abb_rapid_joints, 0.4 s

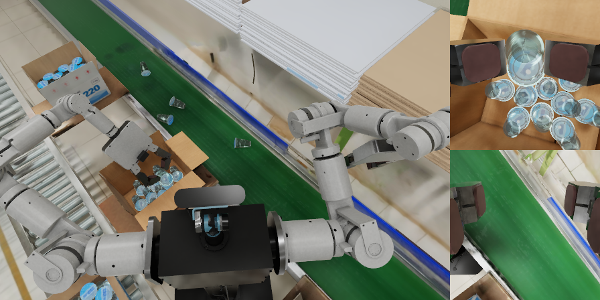R joints -145 -102 99 104 10 147 -158, 260 -511 439, 30 -1 -95, -3 -100 0, 101. L joints -37 43 37 -91 34 -78 -79, 375 219 251, -20 -48 -86, -77 62 -17, 7. Camera -196 -26 1313, 54 -2 -84, -7 -100 -2
T_ROB_R: MoveAbsJ [-144.6,-101.8,99.0,104.5,10.1,147.4,-157.8], vmax, fine, tool0;
T_ROB_R: g_MoveTo 101.0;
T_ROB_L: MoveAbsJ [-37.1,43.0,36.7,-91.1,34.4,-77.9,-79.1], vmax, fine, tool0;
T_ROB_L: g_MoveTo 7.2;

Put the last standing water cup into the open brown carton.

T_ROB_L: MoveAbsJ [-28.5,55.8,51.8,-86.6,27.2,-66.5,-67.4], vmax, fine, tool0;
T_ROB_L: g_MoveTo 0.0;
